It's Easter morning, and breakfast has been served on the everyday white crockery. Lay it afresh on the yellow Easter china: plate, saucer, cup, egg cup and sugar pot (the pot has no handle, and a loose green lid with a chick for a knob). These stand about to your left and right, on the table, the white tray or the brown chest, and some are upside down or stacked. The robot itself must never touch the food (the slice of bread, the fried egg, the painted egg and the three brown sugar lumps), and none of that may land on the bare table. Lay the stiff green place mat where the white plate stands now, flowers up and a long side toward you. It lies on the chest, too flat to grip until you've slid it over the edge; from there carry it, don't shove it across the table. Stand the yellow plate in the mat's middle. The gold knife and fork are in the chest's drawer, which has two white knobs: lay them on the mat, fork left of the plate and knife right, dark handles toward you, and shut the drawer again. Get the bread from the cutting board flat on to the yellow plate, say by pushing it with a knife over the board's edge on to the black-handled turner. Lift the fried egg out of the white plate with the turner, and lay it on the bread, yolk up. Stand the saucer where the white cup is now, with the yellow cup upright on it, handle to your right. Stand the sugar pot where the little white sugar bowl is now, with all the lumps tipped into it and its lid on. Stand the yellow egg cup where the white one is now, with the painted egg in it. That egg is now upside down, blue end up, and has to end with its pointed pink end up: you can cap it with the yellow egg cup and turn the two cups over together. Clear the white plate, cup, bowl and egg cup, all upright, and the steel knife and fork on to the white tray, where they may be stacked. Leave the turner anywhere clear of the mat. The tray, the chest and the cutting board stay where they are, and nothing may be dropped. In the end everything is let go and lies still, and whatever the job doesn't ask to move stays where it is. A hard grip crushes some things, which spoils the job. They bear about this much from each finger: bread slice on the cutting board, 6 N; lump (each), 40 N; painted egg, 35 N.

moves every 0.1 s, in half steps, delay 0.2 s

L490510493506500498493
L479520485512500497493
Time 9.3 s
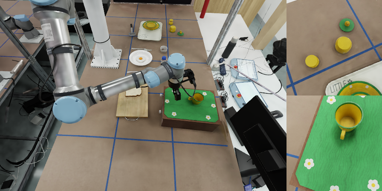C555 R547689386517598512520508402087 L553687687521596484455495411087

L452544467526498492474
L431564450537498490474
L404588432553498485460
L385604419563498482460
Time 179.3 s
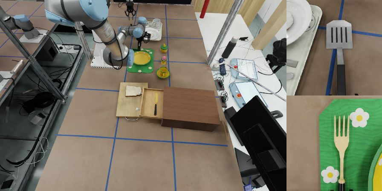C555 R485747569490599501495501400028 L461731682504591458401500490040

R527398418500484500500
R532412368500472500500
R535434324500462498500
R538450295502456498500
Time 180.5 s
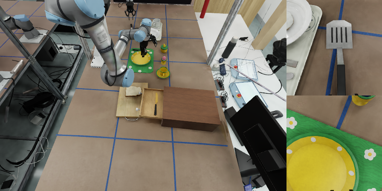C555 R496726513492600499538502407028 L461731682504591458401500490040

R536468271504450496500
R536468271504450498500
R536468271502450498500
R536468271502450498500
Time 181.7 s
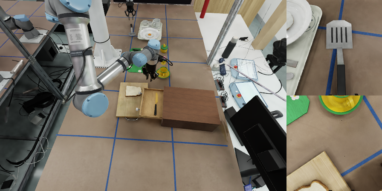C555 R510715431496600499585502448033 L461731682504591458401500490040

R534472272502450498500
R534472272504450498500
R533476282504452498500
R532478294504456498500
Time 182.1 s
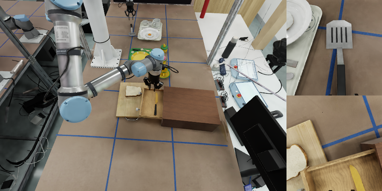C555 R515711404498600499594502467033 L461731682504591458401500490040

R524484332502464498500
R518488367502472498500
R511494411502482498500
R507498445500488500500
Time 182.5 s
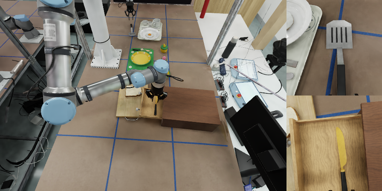C555 R518708381499600500599501484033 L461731682504591458401500490040

R504500470
R501500484
R500500492
R500500496
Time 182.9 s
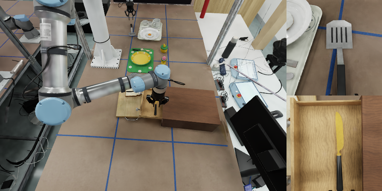C555 R519708375499600500599501489033 L461731682504591458401500490040

hold
hold
hold
hold
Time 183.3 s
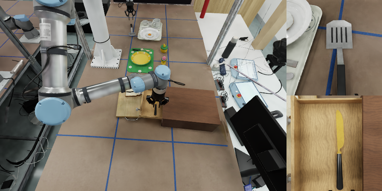C555 R519708374499600500599501489033 L461731682504591458401500490040

hold
R502516506
R503532510
R503560516
R503584520
R503590516
R501590514
R500580508
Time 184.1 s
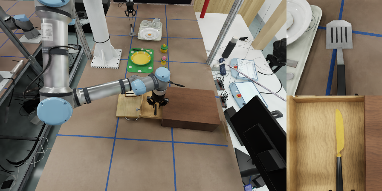C555 R520715376499600500599501489033 L461731682504591458401500490040

R498568506
R498548504
R500532502
R500518502500500498466
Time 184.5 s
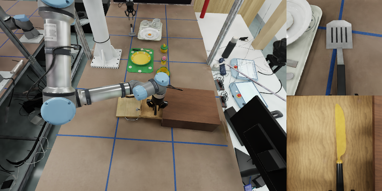C555 R520724377499600500599501489033 L461731682504591458401500490040

R500510500500500498466
R500504500500500498466
hold
R498502498500500500478
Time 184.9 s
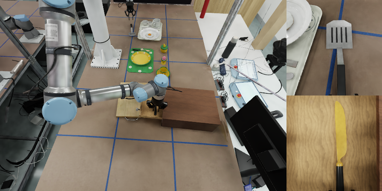C555 R520726377499600500599501489022 L461731682504591458401500490040

R498502498500500500485
R498502498500500502486
R498502498500500502486
hold
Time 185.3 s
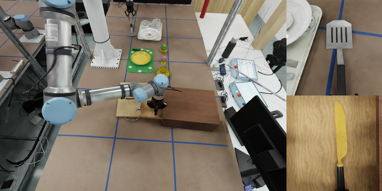C555 R520726377500600500599500490014 L461731682504591458401500490040

hold
R498484498
R498468498
R486430499
R478392501
R424402505
R376422505
R332450508
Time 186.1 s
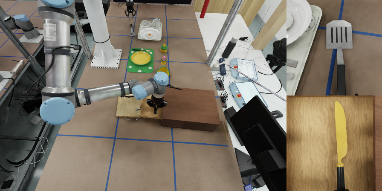C555 R518718377499600500599501489014 L461731682504591458401500490040

R304472510
R292494510
R290510511
R346554507
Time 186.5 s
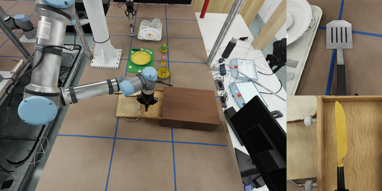C555 R498713378499600500599501489014 L461731682504591458401500490040

R402596504
R476590499
R532574494
R570546492
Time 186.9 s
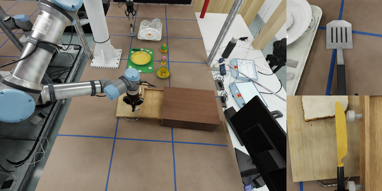C555 R480720378499600500599501490014 L461731682504591458401500490040

R594524492
R606510490 L501514490
R610504489 L501526478
R612500489 L504550462
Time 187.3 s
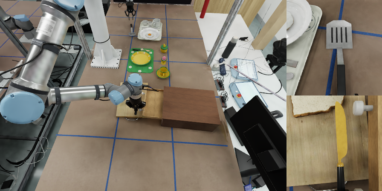C555 R490726377499600500599501489014 L461731682504591458401500490040

R614498489 L505568450
R614498489 L505576450
R614498489 L503576452
R610496489 L504568460
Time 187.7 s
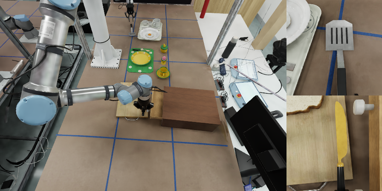C555 R501727376499600500599501489014 L462737678504591458401500490040

R606496490 L502560466
R586496493 L501544476
R566496494 L501530486
R548496497 L500518492500500500460
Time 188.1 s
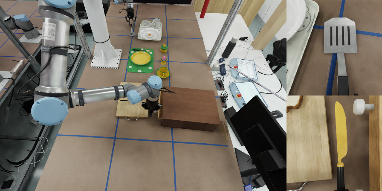C555 R514727374499600500599501489014 L462744673504591458401500490040

R536496498 L500510496500500500460
R524496499 L500504498500500500460
R516496499
R510496501 L500502498500500500474
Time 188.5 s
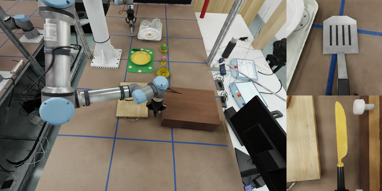C555 R519727374499600500599501489014 L462746672504591458401500490025

R506498502 L500500500500500500479
R504498502 L500500500500500500480
R504498502 L500500500500500500479
R504496502
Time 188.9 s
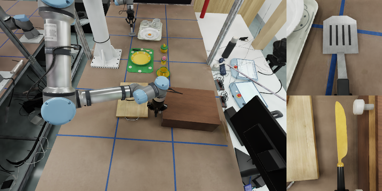C555 R520727374499600500599501489014 L462746672504591458401500490020

R504496502
R486496503 L500482500
R470496506 L500464500
R444468509500504498490 L500418498
R422442511500506500490 L500378500
R413404521500524500490 L504352472502502500490
R410374531500540500490 L509338443502504500490
R387400553500566500490 L515366389504506500490
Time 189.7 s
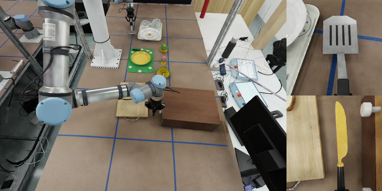C555 R514722375499600500599501487014 L462736671504591458401500490020

R362436574500588500490 L521400346506508500490
R341486590500600500490 L525438312508510500490
R330522598500608500490 L528464292508512500490
R324546603500612500490 L531480278508512500490
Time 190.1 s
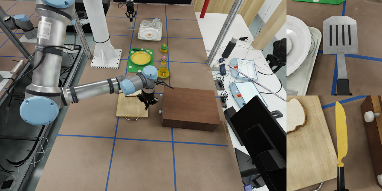C555 R500712381499600500592501460014 L464722658503592460400500492020

R322556605500612500490 L530488274508512500490
R318564607500614500490 L530490272508512500490
R312568609500618500490 L530492270508512500490
R320566605500614500490 L530494270508512500490
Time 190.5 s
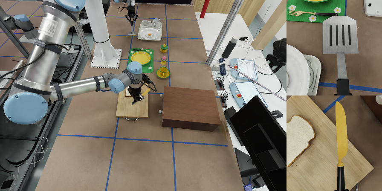C555 R481718393499600500566500425014 L468721631501593463400501497020

R326564601500610500490 L530494270508512500490
R351552587500594500490 L530494270508512500490
R376542572502576500490 L530494270508512500490
R413528549502554500490 L530494270508510500490
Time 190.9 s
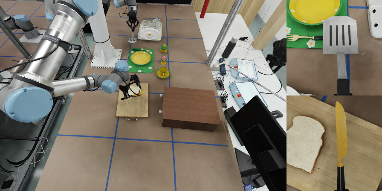C555 R462725404499600499530500405014 L472721603500594466400501502020

R446514529502532500490 L530498272510510499490
R471506516500518500490 L530498272510510499490
R486502507500508500490 L530498272510512499490
R494500504 L530498270508512500490
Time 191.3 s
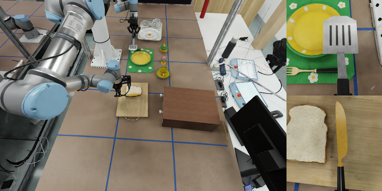C555 R452729410499600500509500400014 L476721575499595470400501506020

R496498502 L530498270508512500490
L530498270508512502490
L530498270508512502490
L530504272510512501490
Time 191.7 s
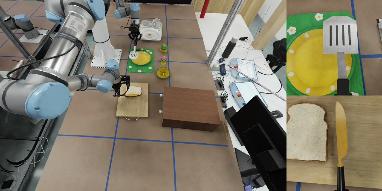C555 R451729410500600500507500400014 L480721547498596473401501511020

L530510272510512499490
L528534294508510500490
L523558314508510500490
L518568365506508500490
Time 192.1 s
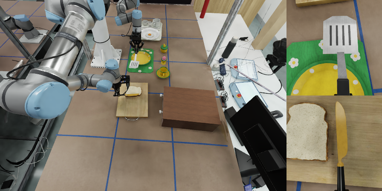C555 R451729410499600500507500400014 L483722520496597477401500516020

L512570407504506500490
L507554445
L502536472
L501520486
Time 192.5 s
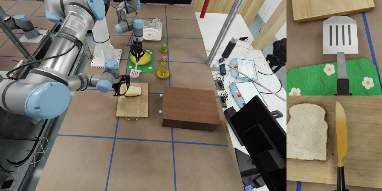C555 R451729410500600500508500400014 L485730504496598480402500519020

L500510494
L500504498
hold
hold
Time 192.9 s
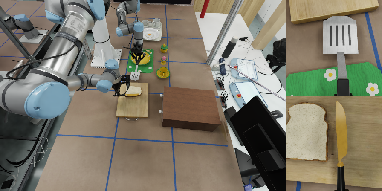C555 R451729410499600500508500400014 L485733503496598480402500519020

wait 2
R500518500 L502512494
R502536500 L503524488
R502562500 L503530484500498500490
R502582502 L503532482
R500586506 L503524486
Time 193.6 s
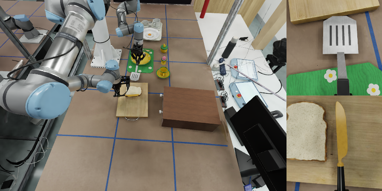C555 R451731410499600500507500400014 L486735502496598480402500520020

R501584510 L501516490
R501562522 L502508494
R500540534 L500504498
R501522542
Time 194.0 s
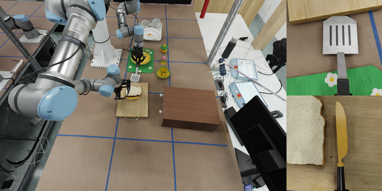C555 R451741410499600500507500400014 L486737500496598480402500519020

R501512546
R501506548
R501502550
R501500552
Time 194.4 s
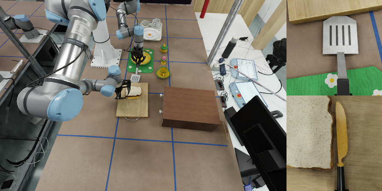C555 R451744415499600500507500400014 L486738500496598480402500519020

R501498552
R501498554
R501498554
R501498554
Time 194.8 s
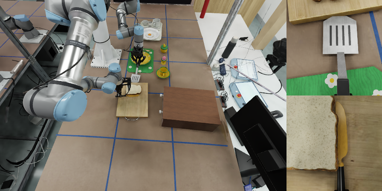C555 R451744421499600500507500400014 L486737500496598480402500519020

R501498552
R501498552
R501498552
R501498552
